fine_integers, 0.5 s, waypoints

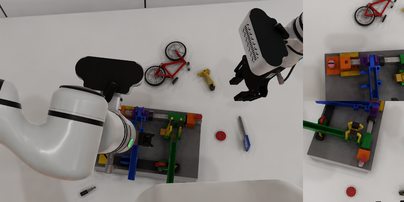R 388 -178 135, 3 31 -95, 100 6 6, 31. L 303 45 128, 27 -17 -95, -28 -96 9, 21. Camera 87 33 753, 42 -4 -91, -10 -100 0
38816,-17837,13507,-19931,-21465,-3762,3090,30278,4467,12842,29512,-3993,4409,2125

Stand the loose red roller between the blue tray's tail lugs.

35582,-21291,12039,-17691,-25406,-1190,3276,34598,6133,19363,25932,-4686,3189,1366
